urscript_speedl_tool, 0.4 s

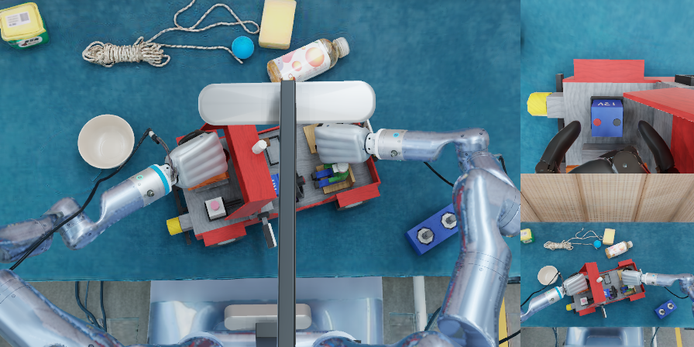R 159 1272 401, 16 96 21, -96 20 -18, 6, tips -26 101 103, -49 107 128, -53 87 95, -55 85 65, -70 83 53. L -116 1213 344, -5 99 16, 96 0 29, 54, tips 25 93 125, 45 133 141, 38 76 82, 48 75 63, 62 70 51. Camera 1346, 0 97 25, 100 0 0

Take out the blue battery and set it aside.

speedl(in_tool([0.000, 0.000, 0.000, 0.00, 0.00, 0.00]), a=5) # right
rq_move(255) # right
set_thumb([0.000, 0.000, 0.000]) # right
set_index([0.000, 0.000, 0.000]) # right
set_middle([0.000, 0.000, 0.000]) # right
set_ring([0.000, 0.000, 0.000]) # right
set_little([0.000, 0.000, 0.000]) # right
speedl(in_tool([-0.007, -0.001, 0.043, 0.00, 0.00, -0.01]), a=5) # left
rq_move(123) # left
set_thumb([0.000, 0.000, 0.000]) # left
set_index([0.000, 0.000, 0.000]) # left
set_middle([0.000, 0.000, 0.000]) # left
set_ring([0.000, 0.000, 0.000]) # left
set_little([0.000, 0.000, 0.000]) # left
